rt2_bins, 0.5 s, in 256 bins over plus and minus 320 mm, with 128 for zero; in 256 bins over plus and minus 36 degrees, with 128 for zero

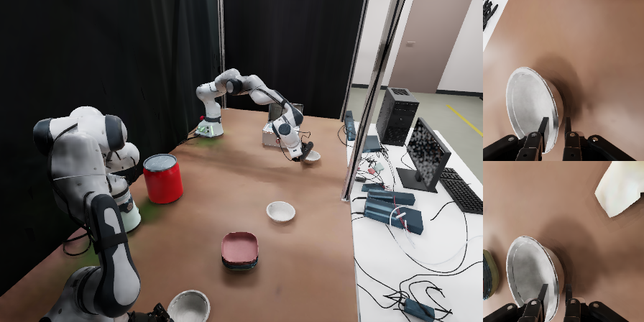R 445 -867 57, 31 56 -77, -37 -68 -64, 23. L 722 279 56, 30 56 -77, -37 -67 -64, 21. Camera 782 -1179 875, -27 82 -51, 95 31 0

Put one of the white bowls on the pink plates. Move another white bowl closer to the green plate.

0 131 134 120 128 128 128 190 131 134 120 128 128 128 192
